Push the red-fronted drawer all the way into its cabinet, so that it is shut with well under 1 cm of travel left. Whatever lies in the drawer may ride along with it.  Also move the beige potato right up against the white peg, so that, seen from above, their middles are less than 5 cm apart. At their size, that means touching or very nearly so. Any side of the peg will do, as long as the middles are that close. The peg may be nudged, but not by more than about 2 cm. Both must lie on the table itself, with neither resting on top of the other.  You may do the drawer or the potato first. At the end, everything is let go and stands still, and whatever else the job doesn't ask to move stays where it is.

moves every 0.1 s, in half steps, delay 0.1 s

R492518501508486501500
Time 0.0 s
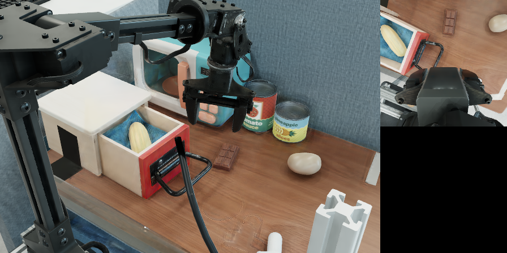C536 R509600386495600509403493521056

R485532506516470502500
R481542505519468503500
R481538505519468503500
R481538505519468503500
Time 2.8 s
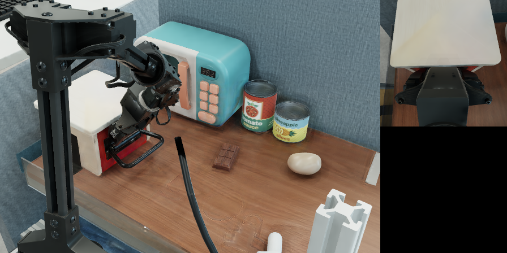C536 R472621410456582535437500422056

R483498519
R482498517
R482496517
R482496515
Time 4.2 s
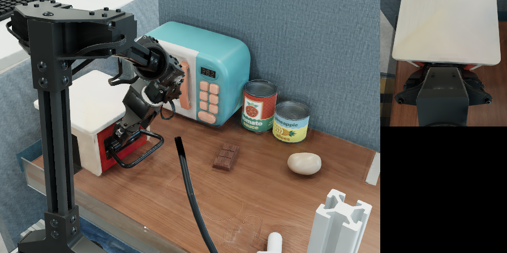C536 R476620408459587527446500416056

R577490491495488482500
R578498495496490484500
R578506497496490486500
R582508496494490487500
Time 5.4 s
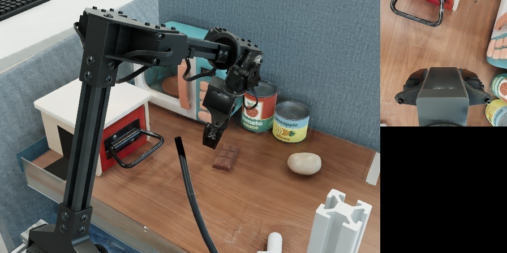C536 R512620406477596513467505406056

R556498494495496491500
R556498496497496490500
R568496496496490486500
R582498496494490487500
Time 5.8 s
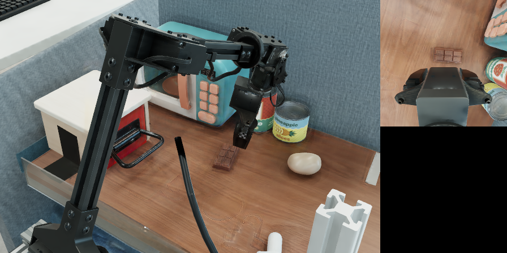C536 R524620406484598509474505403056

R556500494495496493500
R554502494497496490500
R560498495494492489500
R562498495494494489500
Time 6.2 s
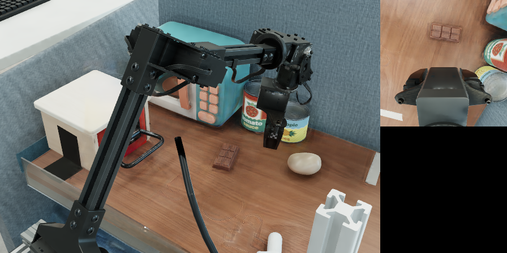C536 R535620406490599506481504402056

R554500494497496490500
R538500494497496494500
R530504496497496494500
R525508494497498494500
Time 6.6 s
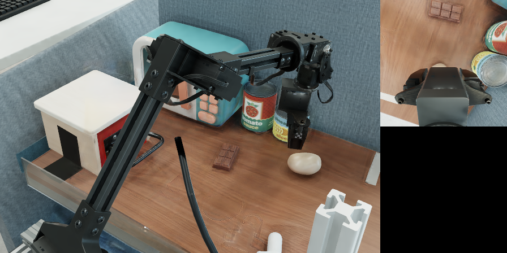C536 R544621405496600503486502401056

R521510495497498494500
R521508495499498494500
R520506497499498494500
R520504497499498494500
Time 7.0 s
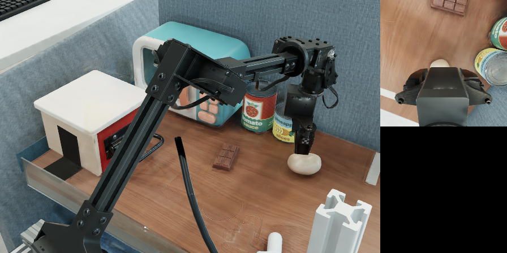C536 R547623404497600501489500401056

R522506499499500494500
R520504499
R514502498
R510498499
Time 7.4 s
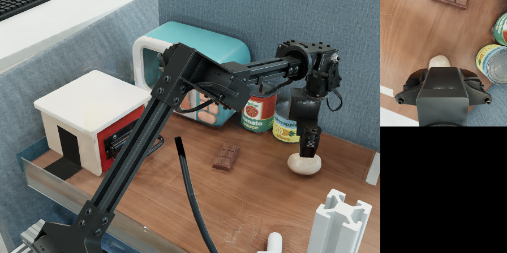C536 R549624404498600500489500401056

R508496499
R508496499
R508496499
R506498499
R504498499
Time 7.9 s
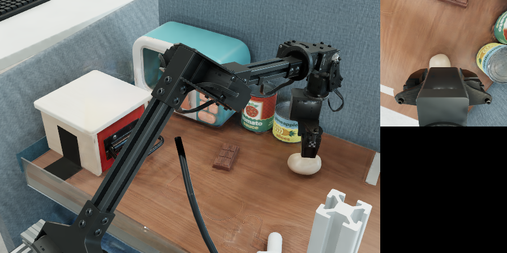C536 R549624404499600500489500401056

hold
hold
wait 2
R496518501
R494536499498500502500
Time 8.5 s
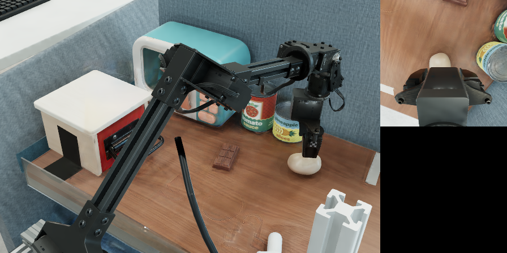C536 R550624405501600502489502401056

R493540497
R493536497
R493534497
R493532497
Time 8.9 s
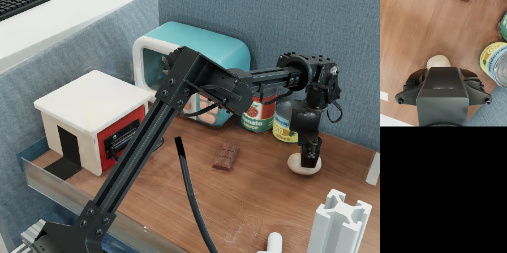C536 R550631404500600501489501401056

R493534497499500504500
R493534495
R495522497499502504477
R495510497498500502477
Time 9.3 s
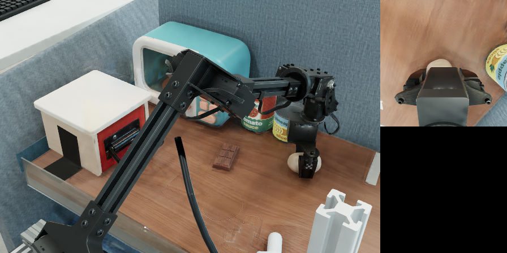C536 R550636404500600500489500401052

R496504499498500502487
R496504499498500502493
R494504501498500502494
R494504499498500502494
R498482500500500500504
R499464504
R496454499502506500500
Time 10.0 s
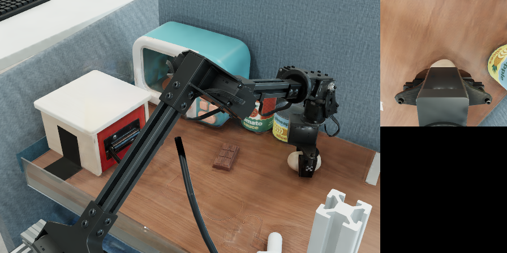C536 R549636403498600499489498401041

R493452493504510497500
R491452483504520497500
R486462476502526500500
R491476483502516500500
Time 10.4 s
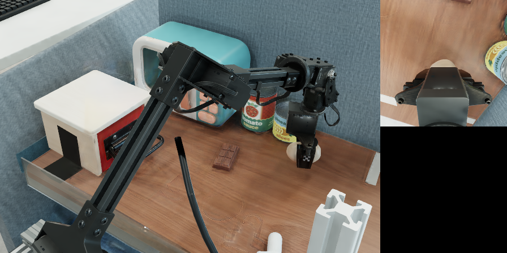C536 R547629400499600499477499403041

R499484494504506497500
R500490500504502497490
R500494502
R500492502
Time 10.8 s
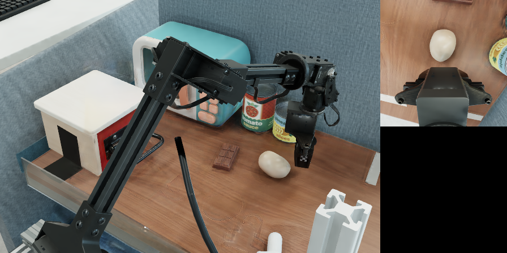C536 R547628399499600499475499403031

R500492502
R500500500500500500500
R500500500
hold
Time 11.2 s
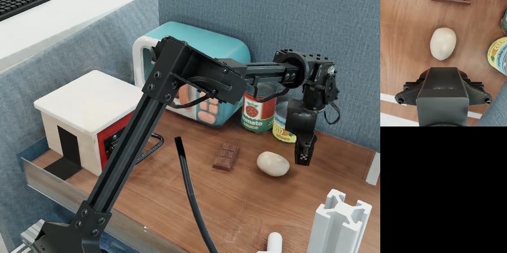C536 R547627399499600500475500403031

hold
R494492503500516500526
R489482506500530500526
R475486510500534500515
R465490511498534500500
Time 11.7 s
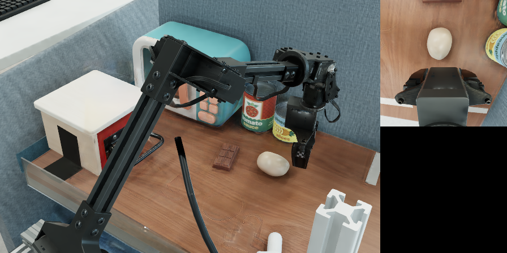C536 R547625399500600501456501410056

R456500515498532500500
R453502521500532500500
R460508518500528500500
R468514515500522500500
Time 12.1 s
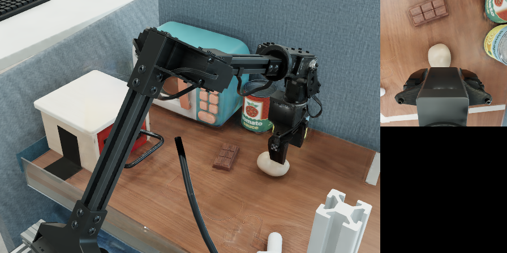C536 R539626402500600499435499424056

R479526509500510500500
R489532506
R492524503
R493520505
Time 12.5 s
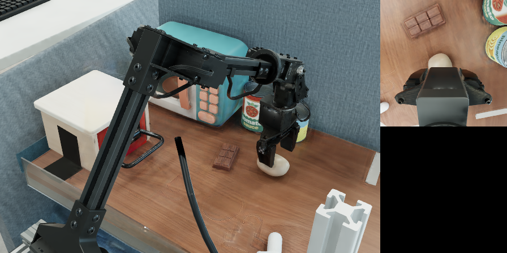C536 R537629403501600500431501427056

R492526503
R492526503
R492518503
R492516503
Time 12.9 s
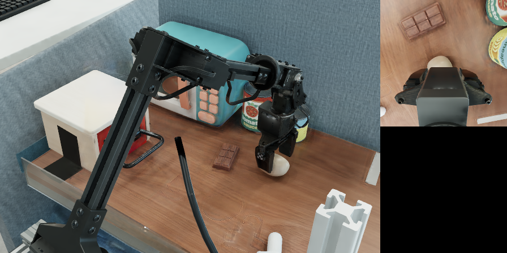C536 R537632403501600500431501427056

R492518503500500502500
R490522503
R492524503
R494518503
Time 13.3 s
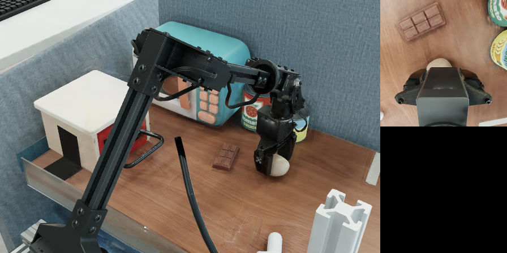C536 R536634403501600501431501427056

R492510503
R492506503
R492506503
R494506503
R494506503
R496504501
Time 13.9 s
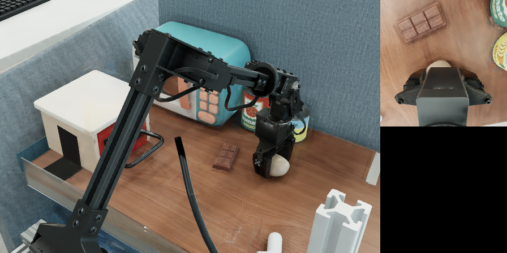C536 R536635403500600500431501427056

hold
hold
hold
R500500500500500502478
R500500500500500502478
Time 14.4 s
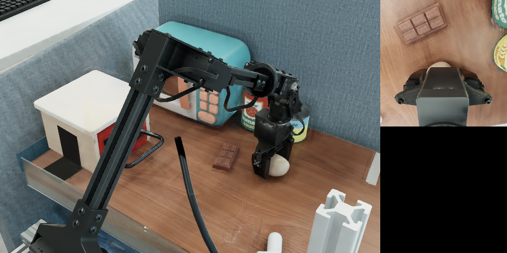C536 R536636403500600500431500427051

R500500500500500500487
R502500500500498500493
R500500500500498500493
R500498500500500500494
R503474495498500500504
R507450491
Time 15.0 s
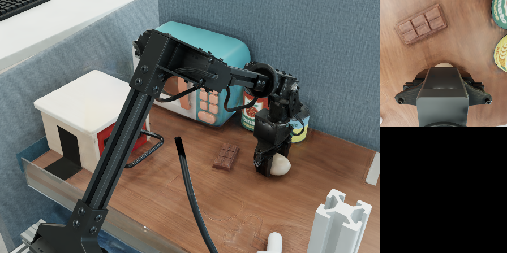C536 R535636403499600500431499427041

R500444474500492498500
R496442460501482496500
R497462468502488498500
R504484483
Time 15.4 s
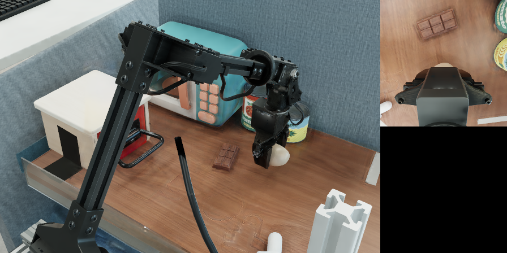C536 R534627399499600501437500422041

R503494492
R501494494
R501494496
R504494497
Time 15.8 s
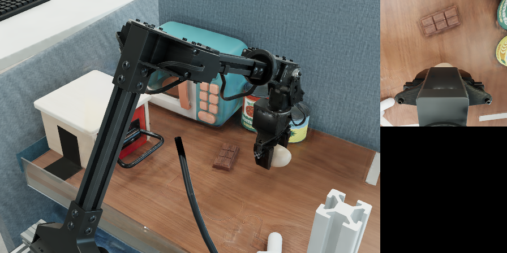C536 R534627399499600500437499422041

R502496498
R501496496
hold
hold
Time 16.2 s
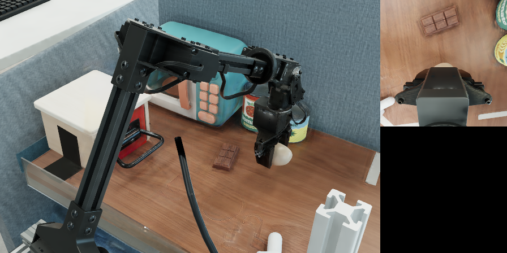C536 R534627399499600501437500422041

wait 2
R488502473
R476502447
R486498458
R488494457
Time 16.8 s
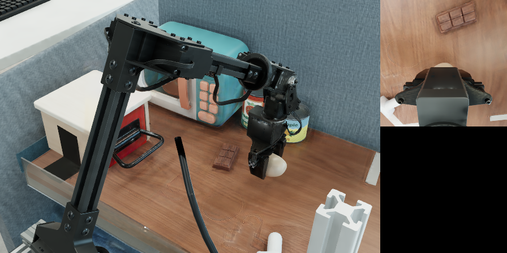C536 R530627391497600499437497422041

R480498448
R475498439
R477498439
R476500437
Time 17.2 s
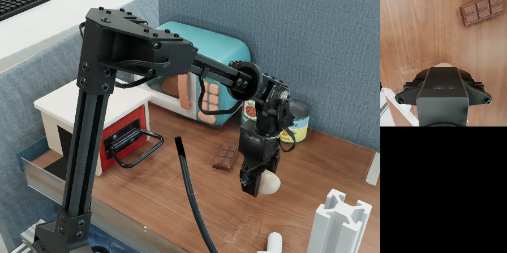C536 R525627379497600499438497422041

R479500440
R482508446
R485514452
R486514458
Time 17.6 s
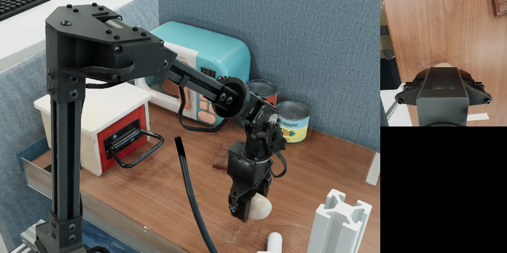C536 R521629369497600499438498422041

R495506477
R500508484
R500514486
R498516484
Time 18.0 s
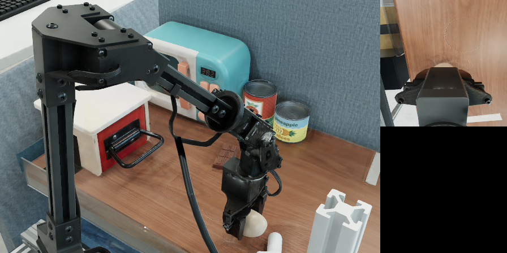C536 R519631364498600499437498422041

R500514488
R503514493
R504514497
R504516499
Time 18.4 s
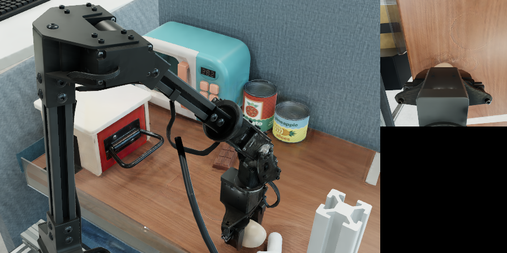C536 R519633362499600500437500422041

R504518497
R504518497
R502512500
R502506502
